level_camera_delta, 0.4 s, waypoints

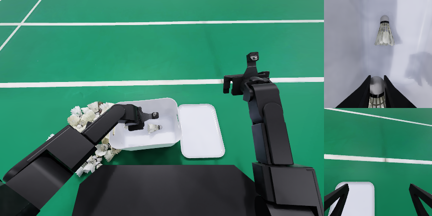R 304 428 383, 11 54 83, 98 -17 -1, 99. L -109 657 300, 8 96 26, 13 25 -96, 20. Base. Camera 798, 0 86 50, 100 0 0

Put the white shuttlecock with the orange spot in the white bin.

R500500500500500500500 L501565499499500500499 B500500500
